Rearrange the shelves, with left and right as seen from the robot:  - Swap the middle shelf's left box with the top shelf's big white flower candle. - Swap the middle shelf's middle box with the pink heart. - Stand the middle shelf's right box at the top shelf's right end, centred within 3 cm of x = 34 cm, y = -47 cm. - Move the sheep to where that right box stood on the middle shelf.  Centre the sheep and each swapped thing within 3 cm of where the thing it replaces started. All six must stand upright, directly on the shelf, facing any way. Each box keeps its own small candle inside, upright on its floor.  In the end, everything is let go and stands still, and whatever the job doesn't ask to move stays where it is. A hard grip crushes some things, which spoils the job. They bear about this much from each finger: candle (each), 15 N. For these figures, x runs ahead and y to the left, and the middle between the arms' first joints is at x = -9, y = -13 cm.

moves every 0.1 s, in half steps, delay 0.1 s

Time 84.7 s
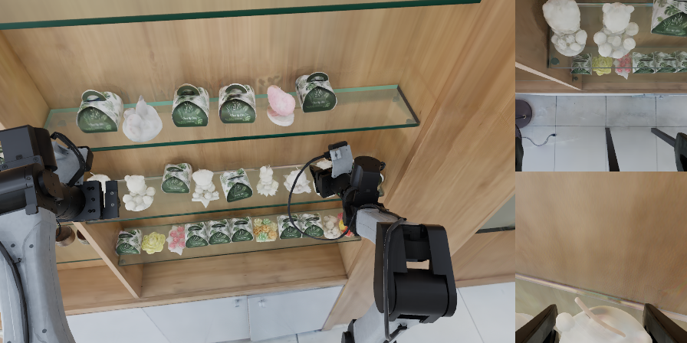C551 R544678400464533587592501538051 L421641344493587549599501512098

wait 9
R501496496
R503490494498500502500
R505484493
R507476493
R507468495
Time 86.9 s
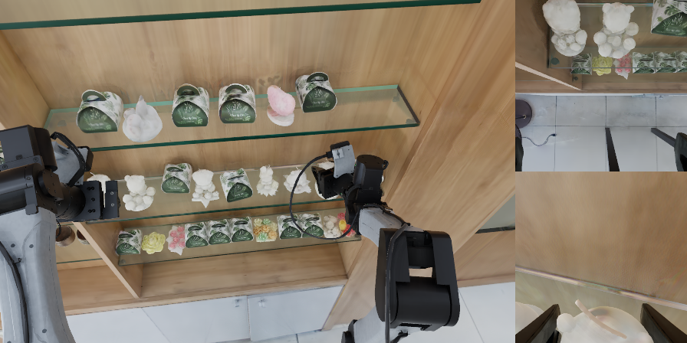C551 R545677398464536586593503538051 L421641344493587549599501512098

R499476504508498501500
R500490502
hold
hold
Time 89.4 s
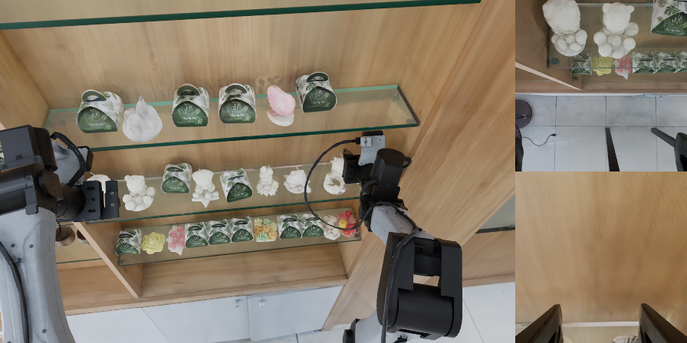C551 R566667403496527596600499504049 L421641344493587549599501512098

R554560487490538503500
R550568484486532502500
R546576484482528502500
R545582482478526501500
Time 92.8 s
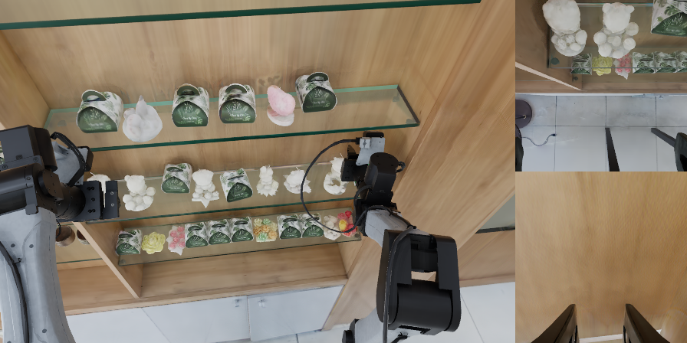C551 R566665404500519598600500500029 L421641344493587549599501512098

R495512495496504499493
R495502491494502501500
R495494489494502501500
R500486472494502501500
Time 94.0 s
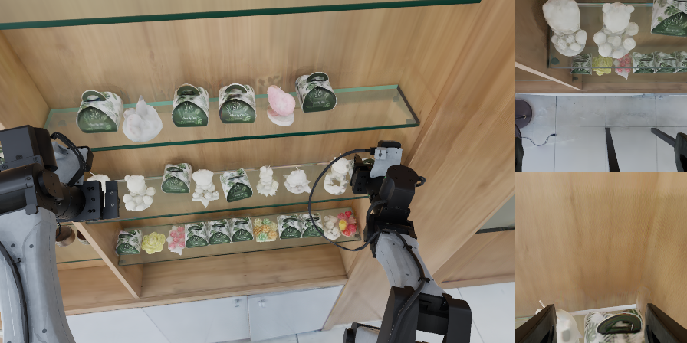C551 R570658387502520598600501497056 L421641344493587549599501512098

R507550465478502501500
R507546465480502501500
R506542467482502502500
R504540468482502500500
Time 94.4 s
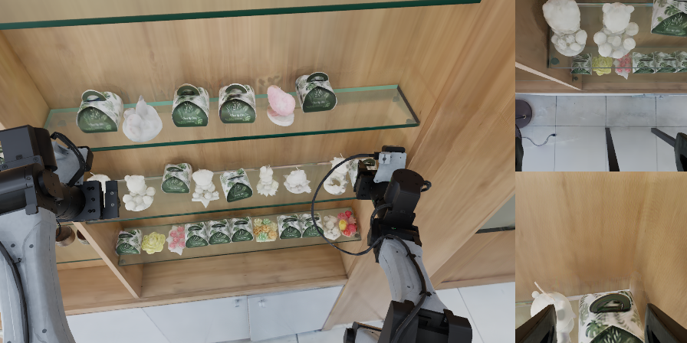C551 R572659384504524597600501496056 L421641344493587549599501512098

R504540468482502500500
R504542468482502500500
R504542472484502502500
R501542478486502502500
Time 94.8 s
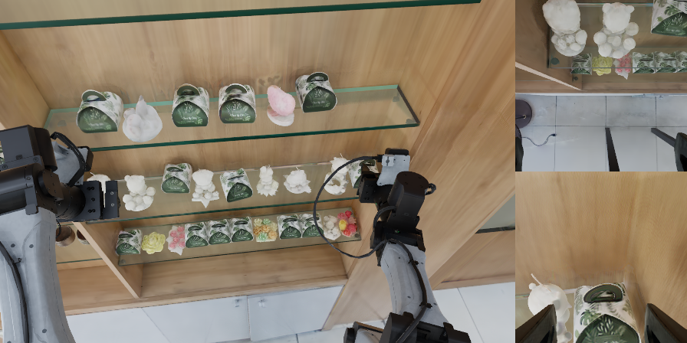C551 R573659381505525597600500495056 L421641344493587549599501512098

R498542484486500502500
R498540486486500502500
R498536488488500502500
R498534488488500500500
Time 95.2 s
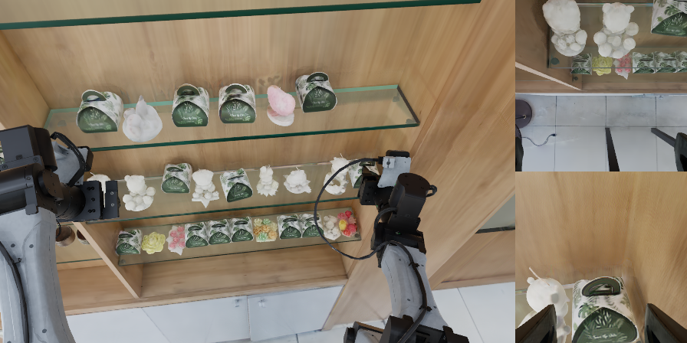C551 R573660381505527596600500495056 L421641344493587549599501512098

R497530490490500501500
R499520492494500501500
R501508496
hold
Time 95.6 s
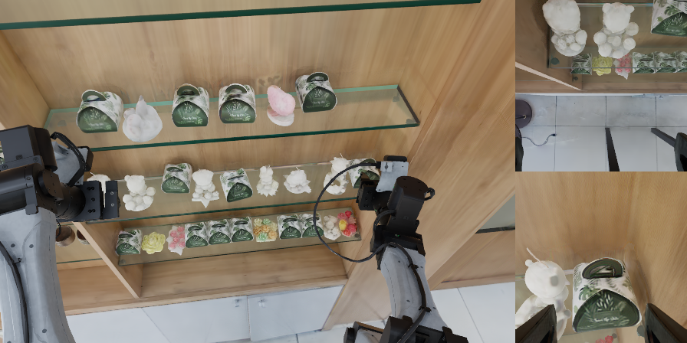C551 R573664379505532595600501495056 L421641344493587549599501512098

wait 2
R506494519504508497500
R511492538509518495500
R511500554506516497500
R508504564506512499500
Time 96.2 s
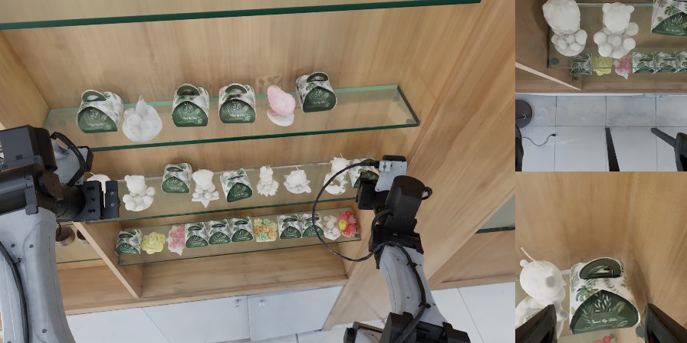C551 R572667382508533594600499492056 L421641344493587549599501512098

R512496566510510501500
R512482566514508500500
R509472554514506500500
R508474545514504500500
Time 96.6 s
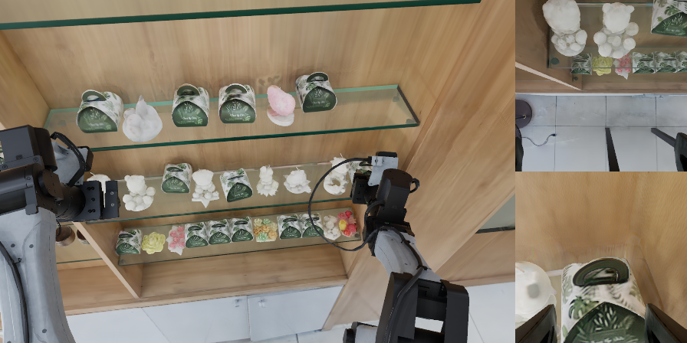C551 R573672388509535593600499490056 L421641344493587549599501512098

R507476541512504500500
R507484541510504501500
R505486539510504501500
R506484535510504501500
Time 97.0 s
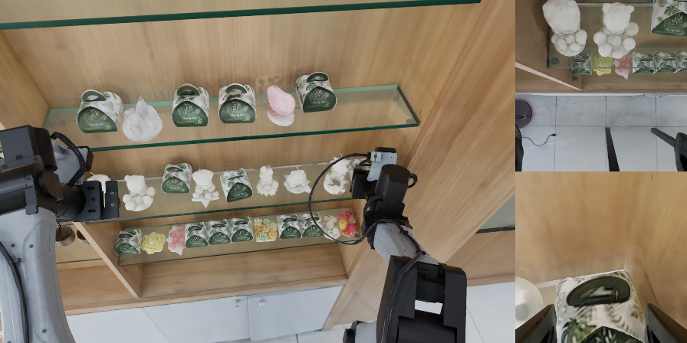C551 R574673393510534593599499490056 L421641344493587549599501512098

R504484535508504501500
R504484535508504501500
R504486535506504501500
R503488527506504501500
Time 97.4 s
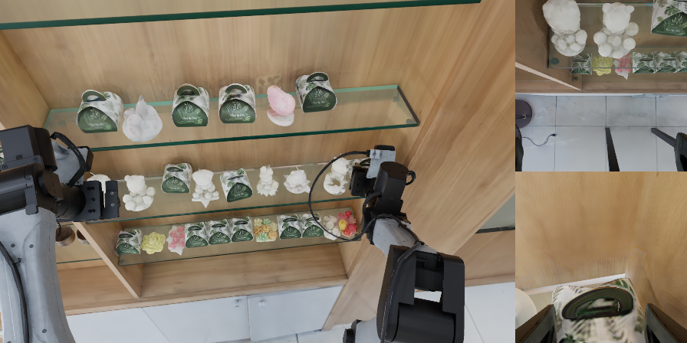C551 R574674395510534593599499490056 L421641344493587549599501512098

R501486522506504501500
R502486518506502501500
R502486518506502501500
R502486518506502501500
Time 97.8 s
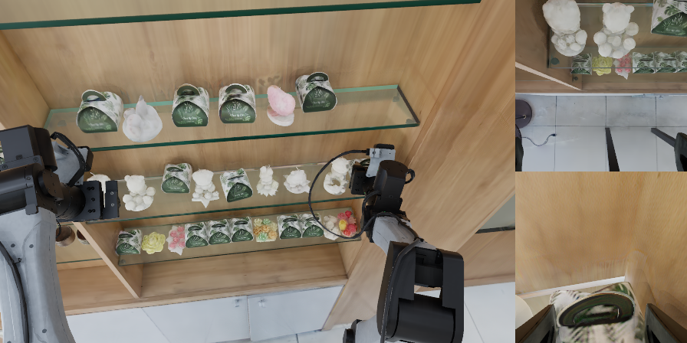C551 R575674396510534593599499490056 L421641344493587549599501512098

R502486518506502501500
R500486514506502501500
R501488510506502501500
R501492504
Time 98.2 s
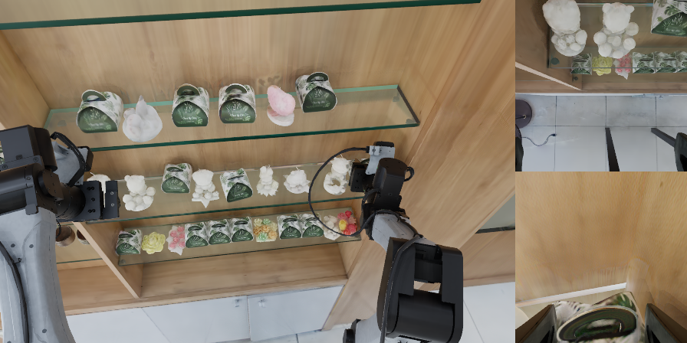C551 R574673398510532594599500489056 L421641344493587549599501512098

R502496502
hold
hold
hold
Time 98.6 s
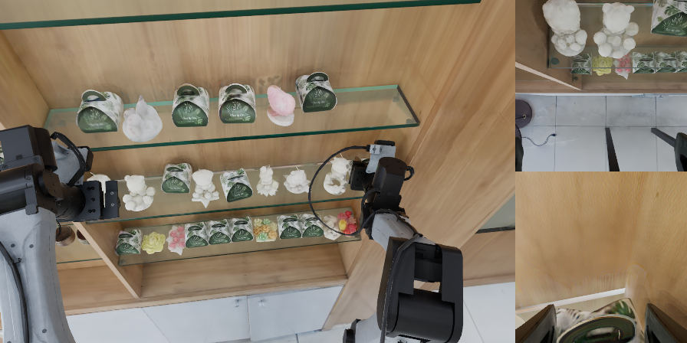C551 R575672398511531594599500489056 L421641344493587549599501512098

hold
R500502500500500500484
R500502500500500500484
R500502500500500500491
hold
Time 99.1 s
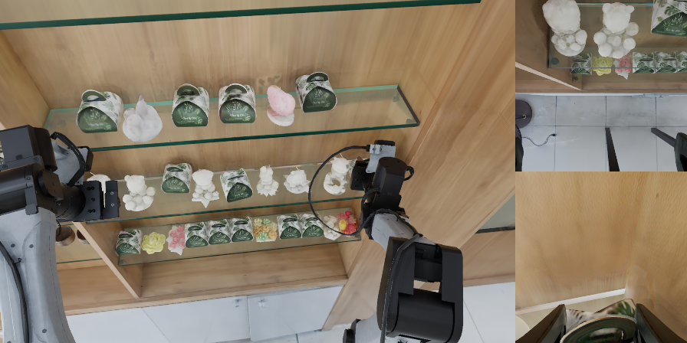C551 R575672398511531594599500489043 L421641344493587549599501512098

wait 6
R499496494498500502500
R499490490
R500484488
R500476484
R500468482
R502460482
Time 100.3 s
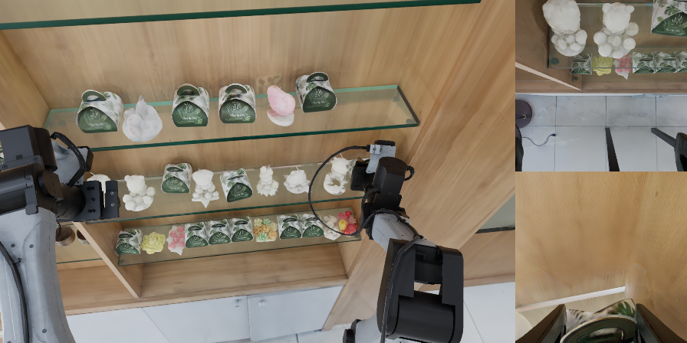C551 R574672397511533594599500488043 L421641344493587549599501512098

R502462486
R501468490
R501478492
R503482494
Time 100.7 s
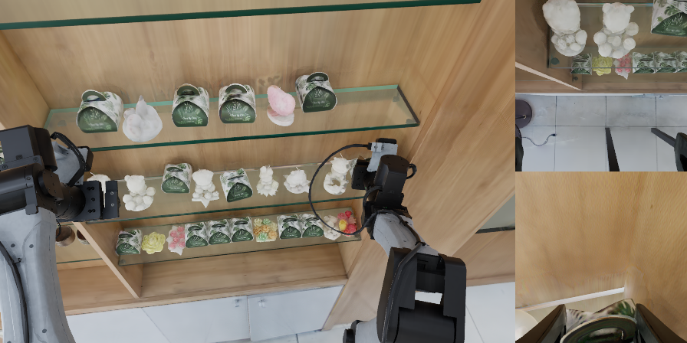C551 R574669396511533594599500488043 L421641344493587549599501512098

R503478494
R501476494
R501478496
R502482498
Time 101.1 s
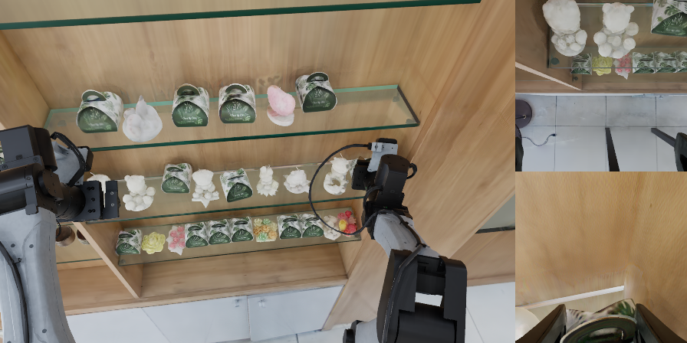C551 R574668396511533594599500488043 L421641344493587549599501512098

R502494500
hold
R498504500
R498504500
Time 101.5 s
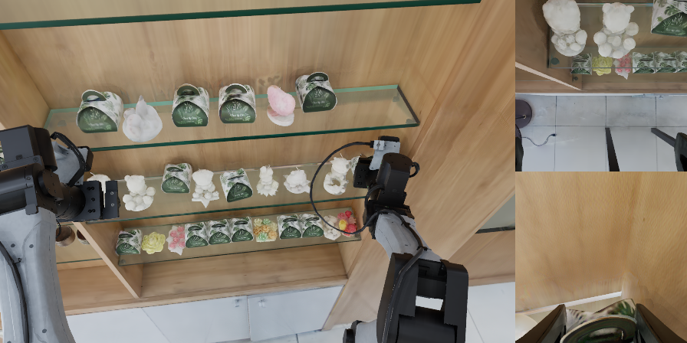C551 R575666396511532594599500488043 L421641344493587549599501512098

hold
hold
hold
R497496477498500500500
R493490457494498501500
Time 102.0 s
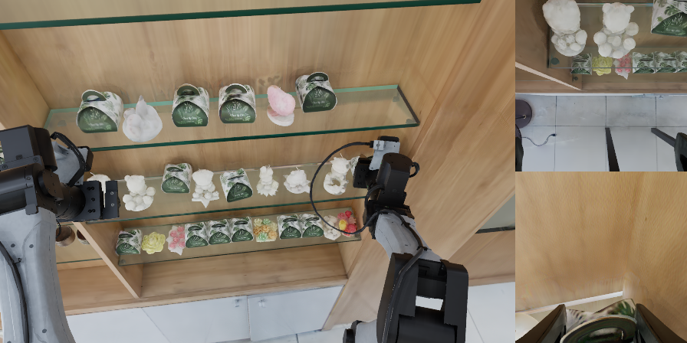C551 R575666395511532594599500489043 L421641344493587549599501512098

R491478432494498501500
R490480418492498503500
R489492414488498502500
R490486408483498504500
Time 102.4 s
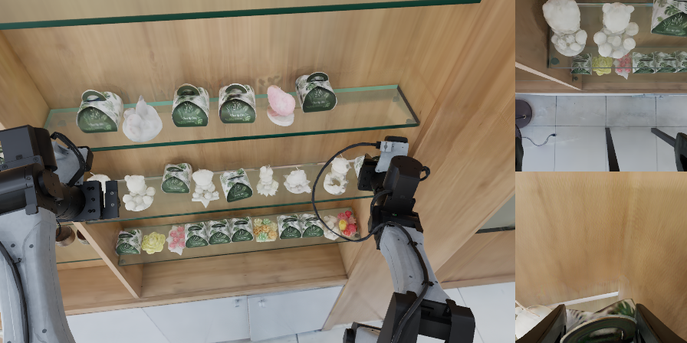C551 R574655385511528595599501489043 L421641344493587549599501512098

R488472402481498504500
R491444414482500502500
R491412432486500500500
R493394461488500498500
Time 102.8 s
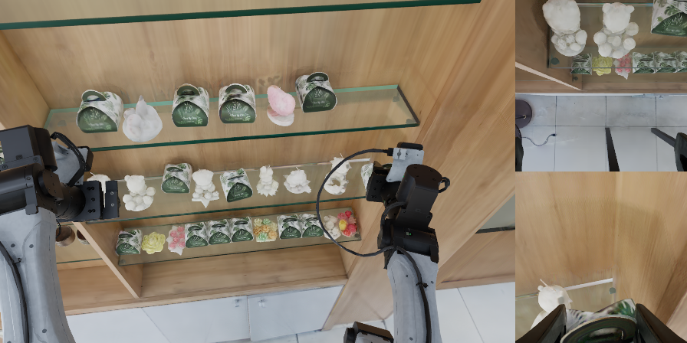C551 R573644373511530595599502488043 L421641344493587549599501512098

R495398477486500500500
R495406489482500502500
R496410498480502501500
R497412506482502502500
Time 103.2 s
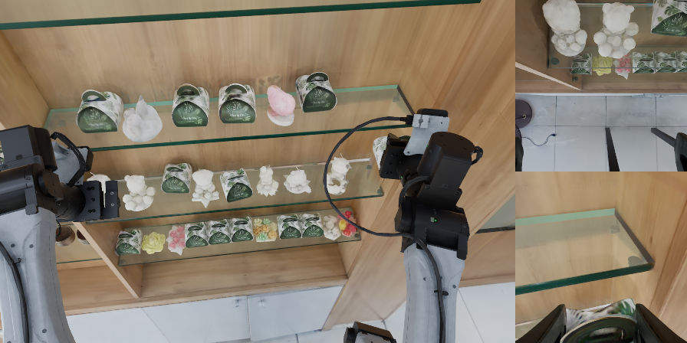C551 R573618369512526596599501487043 L421641344493587549599501512098

R496408512484504500500
R501428540486504500500
R504448567486504500500
R509494588488504500500
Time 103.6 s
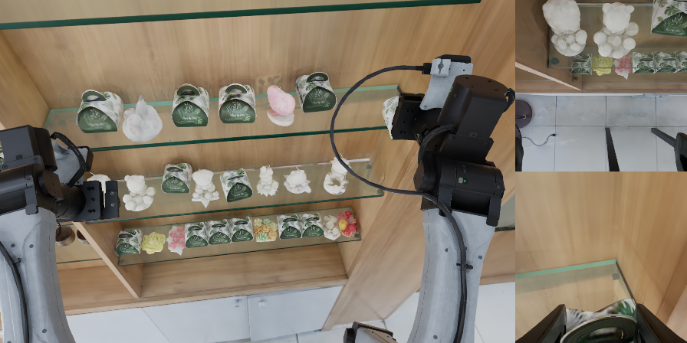C551 R571595372511525596599500488043 L421641344493587549599501512098

R510522598488504500500
R509534572490504501500
R509522574
R507512571
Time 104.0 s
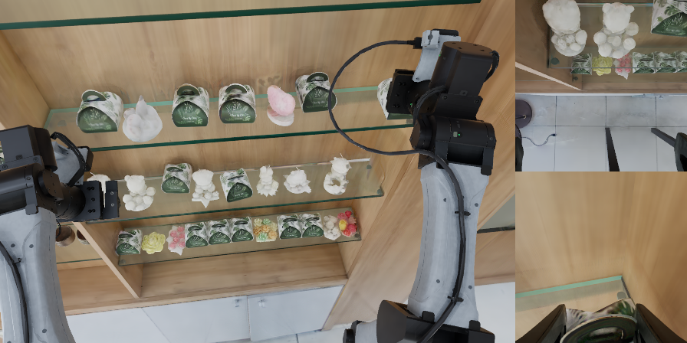C551 R572598386511532594599500488043 L421641344493587549599501512098

R506502563506504499500
R506512561504504499500
R507516553
R505518553
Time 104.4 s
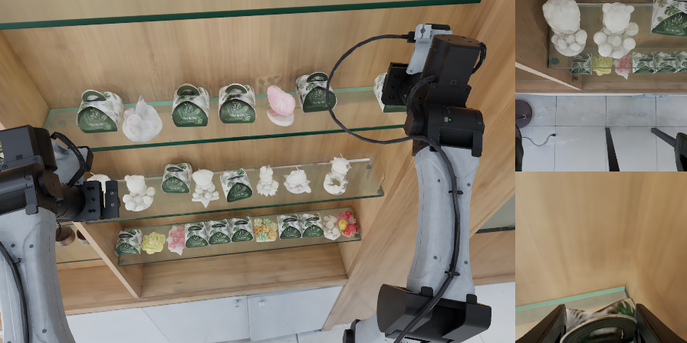C551 R573599393511531594599500488043 L421641344493587549599501512098

R504520551
R503526539
R502532529
R503536523498502500500
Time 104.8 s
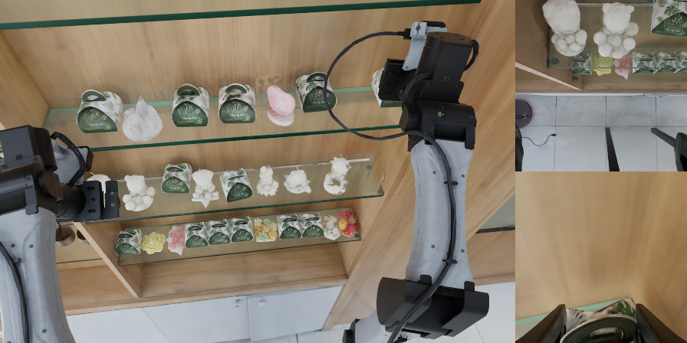C551 R573601397511530595599500488043 L421641344493587549599501512098

R502532516
R501522510500502500500
R499518508
R499508504
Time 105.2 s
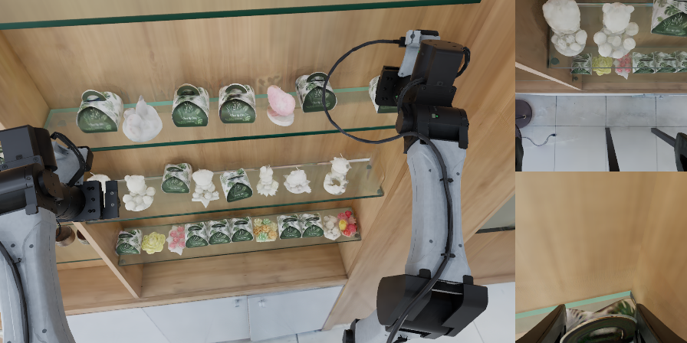C551 R573606399511533594599500488043 L421641344493587549599501512098

hold
hold
hold
R500502502
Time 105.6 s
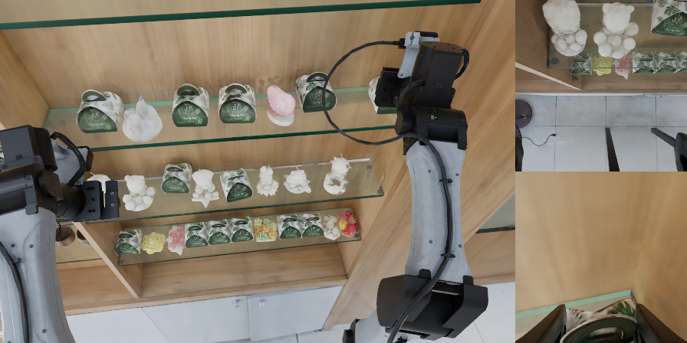C551 R573606399511532594599501488043 L421641344493587549599501512098

hold
hold
hold
hold
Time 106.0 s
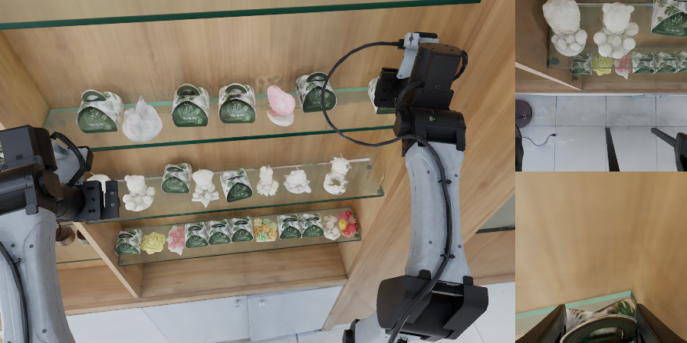C551 R573606399512531594599500487043 L421641344493587549599501512098

hold
hold
R500502500498500500522
R498502500498500500522
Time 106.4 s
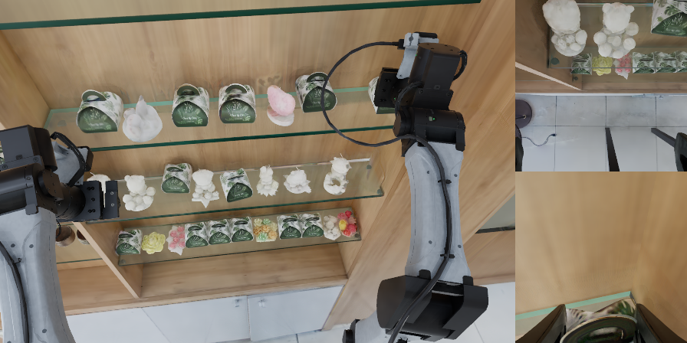C551 R573606399512531594599500487052 L421641344493587549599501512098

R498502500498500500513
hold
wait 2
R499490490
R497476479496498501500
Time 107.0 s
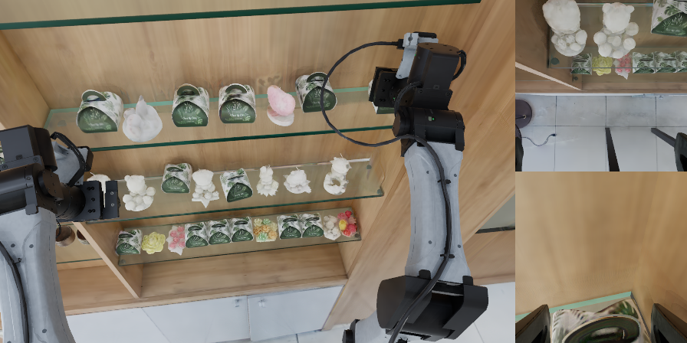C551 R573606399512531594599500487064 L421641344493587549599501512098

R494474451
R491482428
R491506428494498501500
R490514422494500501500
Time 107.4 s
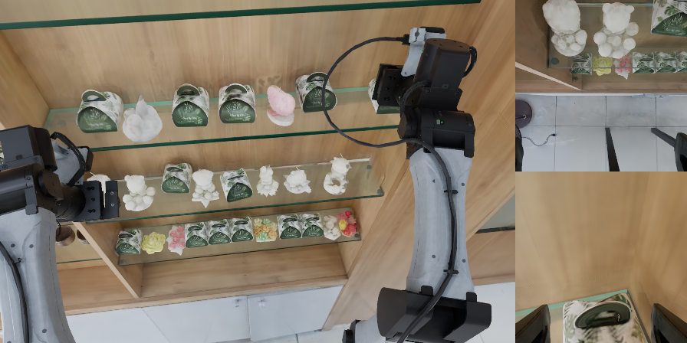C551 R571599390512529595599500487064 L421641344493587549599501512098

R492522424492500501500
R494528421492502501500
R499528447492502501500
R496544453496504499511
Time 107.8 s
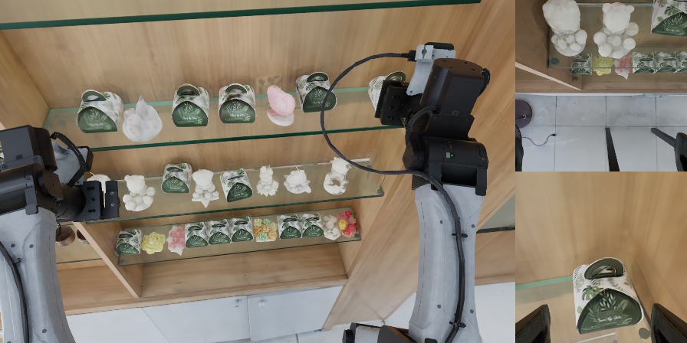C551 R569598376513527595599500487064 L421641344493587549599501512098

R493562459498508498510
R489588474498510500505
R487582490504510499500
R491570505508510499500
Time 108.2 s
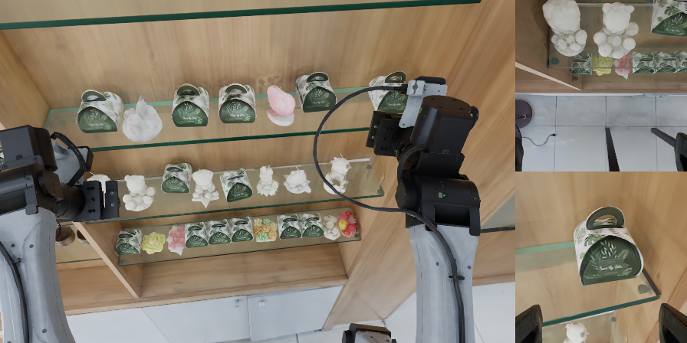C551 R567609370515529594599499485074 L421641344493587549599501512098

R493572511508510501500
R491570511508510501500
R487572508508510501500
R495546507508510501500
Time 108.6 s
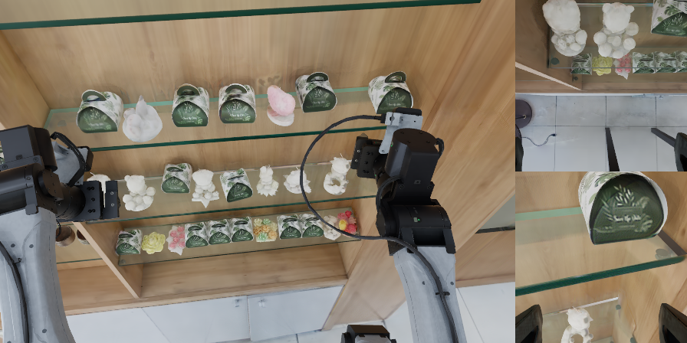C551 R562625369517529594599498483074 L421641344493587549599501512098

R495548507508510503500
R493552507508510503500
R485576504506508503500
R493556505504506502500
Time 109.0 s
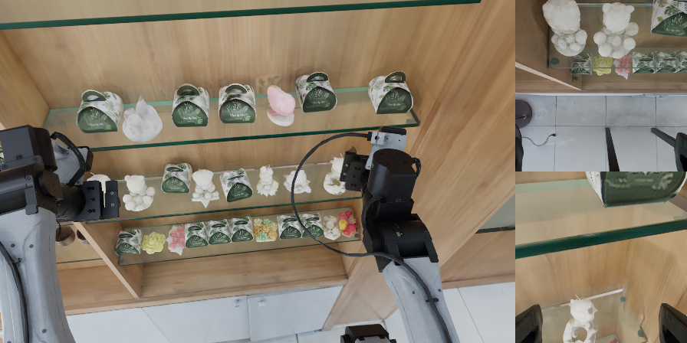C551 R560634369519528594598499481074 L421641344493587549599501512098

R493554507506508503500
R489552509510508503500
R479574505508506503500
R478582511505504505500
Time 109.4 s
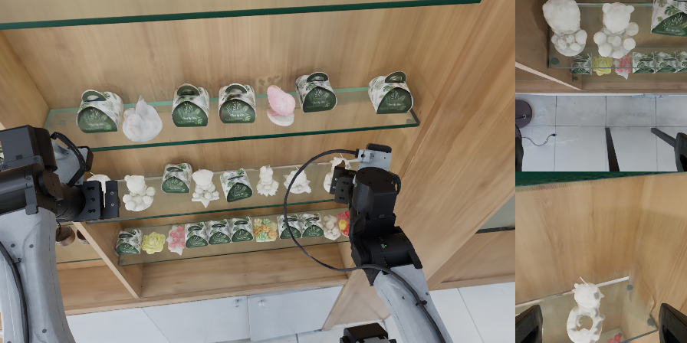C551 R557645369519528594598500480074 L421641344493587549599501512098

R477574519509504505500
R479558523511502507500
R490554533505502505500
R502546534500504502500
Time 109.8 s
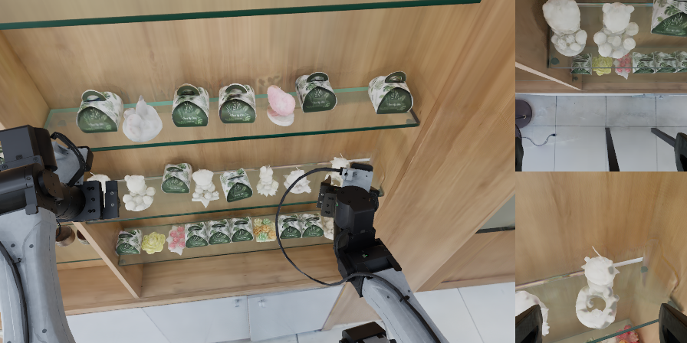C551 R553658370518528594598501481074 L421641344493587549599501512098

R508540535
R507530523498502500500
R508530517496502499500
R506530517
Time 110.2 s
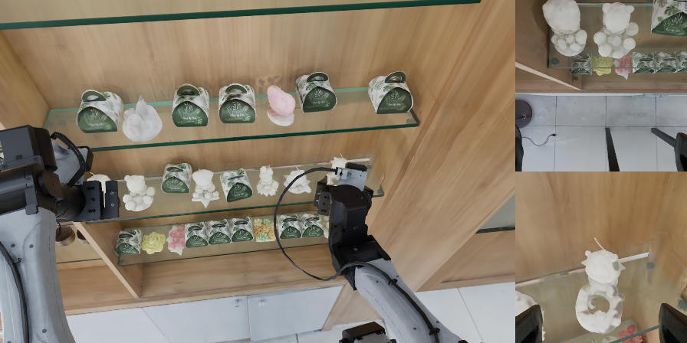C551 R553663375520528594598501479074 L421641344493587549599501512098

R504536519494500499500
R504538517492498499500
R502536512492498499500
R503532510492498499500
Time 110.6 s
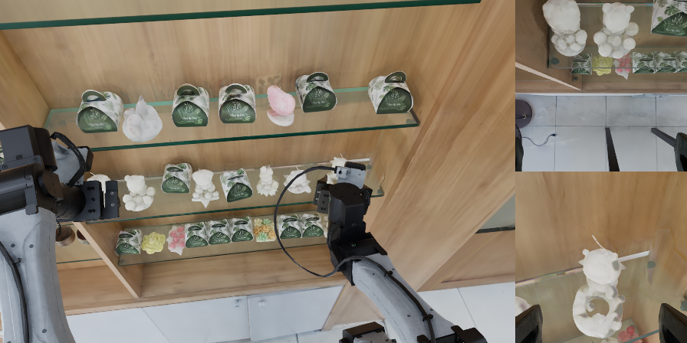C551 R553666377520530593598501478074 L421641344493587549599501512098

R500534512492498497500
R502536512492498497500
R503530508494498497500
R503524504
